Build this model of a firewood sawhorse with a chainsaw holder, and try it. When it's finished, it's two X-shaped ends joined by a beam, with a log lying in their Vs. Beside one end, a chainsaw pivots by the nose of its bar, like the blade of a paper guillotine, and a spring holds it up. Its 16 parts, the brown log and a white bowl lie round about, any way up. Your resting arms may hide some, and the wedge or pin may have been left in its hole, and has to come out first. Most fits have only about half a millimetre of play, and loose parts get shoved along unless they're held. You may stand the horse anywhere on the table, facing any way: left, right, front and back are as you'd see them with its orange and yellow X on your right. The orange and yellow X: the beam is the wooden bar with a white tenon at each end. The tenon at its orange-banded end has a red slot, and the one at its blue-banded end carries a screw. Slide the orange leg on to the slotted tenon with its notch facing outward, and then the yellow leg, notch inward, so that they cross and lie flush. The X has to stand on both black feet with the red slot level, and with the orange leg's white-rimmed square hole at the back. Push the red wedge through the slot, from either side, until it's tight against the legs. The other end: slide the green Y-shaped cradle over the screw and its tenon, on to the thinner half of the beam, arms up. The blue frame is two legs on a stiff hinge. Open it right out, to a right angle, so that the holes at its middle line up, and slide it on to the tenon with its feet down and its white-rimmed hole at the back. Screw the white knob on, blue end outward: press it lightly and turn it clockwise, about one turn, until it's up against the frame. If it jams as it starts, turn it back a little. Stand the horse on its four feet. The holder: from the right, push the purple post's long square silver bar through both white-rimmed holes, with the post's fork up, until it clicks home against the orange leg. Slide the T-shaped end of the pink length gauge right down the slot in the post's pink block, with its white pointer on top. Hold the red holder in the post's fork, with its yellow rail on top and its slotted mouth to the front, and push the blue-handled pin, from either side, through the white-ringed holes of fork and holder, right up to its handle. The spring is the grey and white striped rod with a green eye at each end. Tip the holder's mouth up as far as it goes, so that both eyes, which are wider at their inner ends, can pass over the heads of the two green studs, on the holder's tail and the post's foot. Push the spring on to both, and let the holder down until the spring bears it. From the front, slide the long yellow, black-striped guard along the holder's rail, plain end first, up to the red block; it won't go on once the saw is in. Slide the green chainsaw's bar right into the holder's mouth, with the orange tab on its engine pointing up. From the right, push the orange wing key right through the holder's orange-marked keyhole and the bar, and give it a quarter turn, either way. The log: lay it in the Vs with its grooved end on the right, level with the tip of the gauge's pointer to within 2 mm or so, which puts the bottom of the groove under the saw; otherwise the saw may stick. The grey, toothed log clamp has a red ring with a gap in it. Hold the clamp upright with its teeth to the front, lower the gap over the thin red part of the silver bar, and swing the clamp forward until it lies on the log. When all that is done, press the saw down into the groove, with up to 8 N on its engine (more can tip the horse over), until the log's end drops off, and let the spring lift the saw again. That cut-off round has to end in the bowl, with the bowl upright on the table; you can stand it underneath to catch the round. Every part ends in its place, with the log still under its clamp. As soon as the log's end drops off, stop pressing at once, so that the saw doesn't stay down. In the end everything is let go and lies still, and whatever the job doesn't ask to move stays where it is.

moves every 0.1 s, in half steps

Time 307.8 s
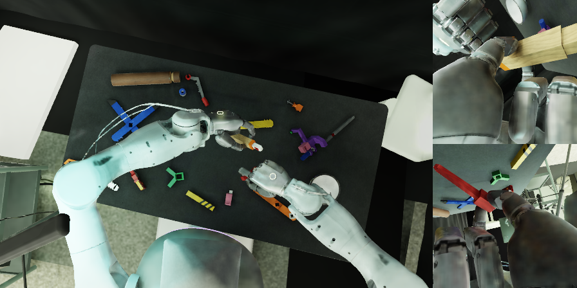C587 R527781241454589501546524415011e614709174 L528770269555563445551528582016e419710241

R514522496485490490493
R512520497486490486493
R514520498487488484493
R513520500487486487493
R513520500487486487493
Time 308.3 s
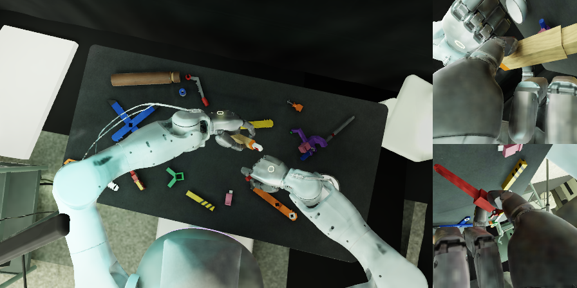C587 R531787241467593484558506419011e612707181 L528770269555563445551528582016e419710241

R516520500488486486493
R514520501490486484493
R514520501490486484493
R516520503490488484493
R515522504493488484493
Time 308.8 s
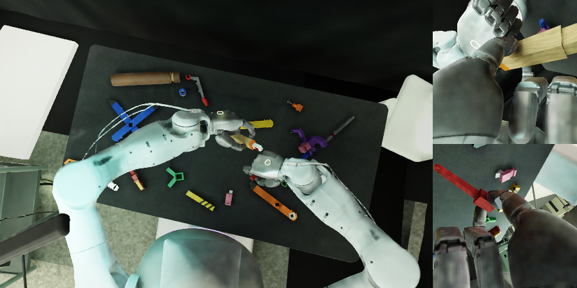C587 R536793241485595472567489427011e607705190 L528770269555563445551528582016e419710241

R512522504494488485493
R512522504493490487493
R512522507494492485493
R511522509497492488493
R511520509499492489493
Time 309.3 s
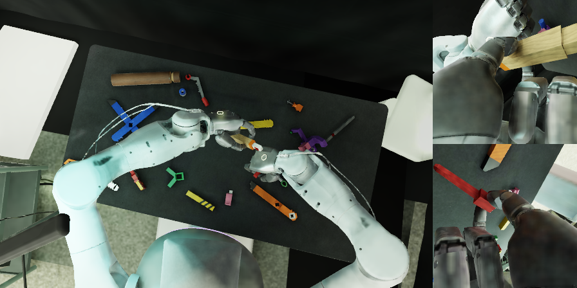C587 R539799243499594467570477433011e603704197 L528770269555563445551528582016e419710241

R510520510500496490493
R507522513502498491493
R507522516505498491493e481494521
R506520515506498492493e483492517
R505518517507502495493
